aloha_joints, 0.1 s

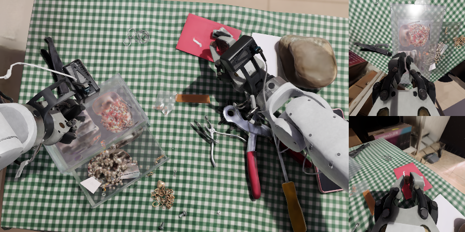R joints -39 -57 2 -60 -34 -8 -25, 526 -79 47, 66 71 -24, 73 -68 0, 13. L joints 77 -42 -59 -118 46 -10 -65, 342 186 104, 28 -32 -90, -76 -65 -1, 0. Camera 215 -13 941, 17 1 -99, 7 -100 0
[1.342, -0.726, -1.027, -2.062, 0.808, -0.169, -1.133, 0.00, -0.683, -0.987, 0.031, -1.043, -0.602, -0.144, -0.434, 0.11]

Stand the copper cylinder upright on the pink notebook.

[1.344, -0.725, -1.024, -2.058, 0.806, -0.171, -1.137, 0.00, -0.689, -1.013, 0.028, -0.999, -0.606, -0.155, -0.453, 0.00]
